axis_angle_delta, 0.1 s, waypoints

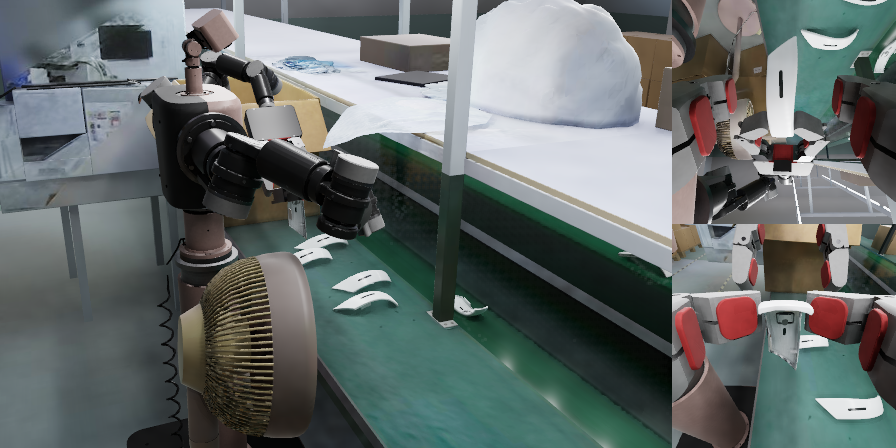R 243 -30 306, 2 94 -34, 100 -1 2, 9. L 251 34 301, 0 -75 -66, 100 -5 5, 106. Camera -322 -1718 867, 35 87 -34, 93 -37 0

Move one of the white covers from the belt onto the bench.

right position: 0.0 0.0 0.0; gripper: 0.0
left position: 0.0 -0.3 -0.2; rotation: -0.62 -0.01 0.79 0.3; gripper: 10.1
